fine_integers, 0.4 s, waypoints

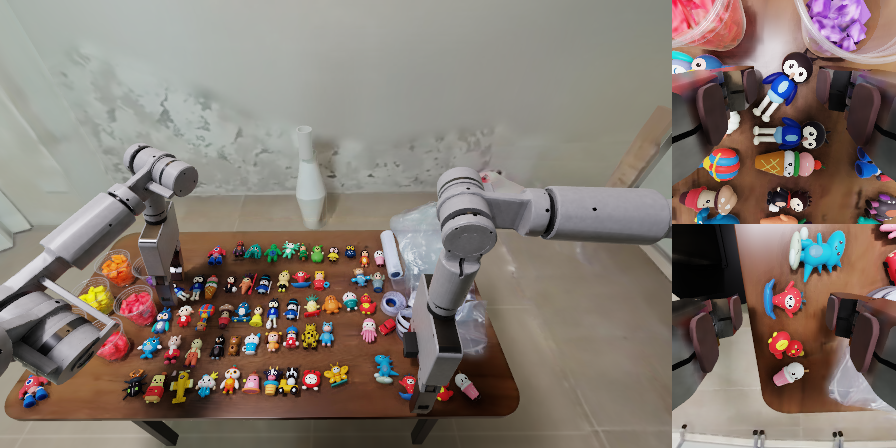R 346 -170 63, 0 0 -100, 100 -8 0, 101. L 619 481 21, -2 19 -98, 99 10 0, 75. Base. Camera 60 1 801, 73 0 -68, 0 -100 -1
34636,-16961,6276,-23118,-21269,76,10100,61943,48065,2069,-20092,-22220,-1930,7535,0,0,0

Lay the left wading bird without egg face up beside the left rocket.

34633,-16959,6272,-23129,-21264,100,10100,61975,48154,1475,-20081,-22211,-1941,7529,0,0,5
